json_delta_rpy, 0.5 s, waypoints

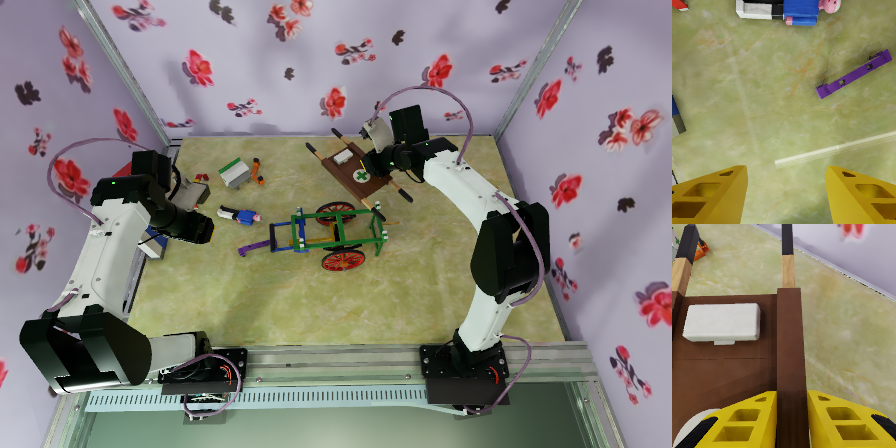R 467 -102 194, 56 43 -71, 61 -79 0, 17. L 265 315 185, 25 -6 -97, -24 -97 0, 45. Camera -106 -5 847, 50 -1 -86, -1 -100 0

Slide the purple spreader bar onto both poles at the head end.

{"right": {"position": {"x": -1.0, "y": -0.5, "z": -2.9}, "rotation": {"roll": -0.4, "pitch": 0.7, "yaw": 0.2}, "grip": 0.00}, "left": {"position": {"x": 17.8, "y": -45.4, "z": -48.8}, "rotation": {"roll": 0.3, "pitch": 0.4, "yaw": -30.9}, "grip": 0.36}}
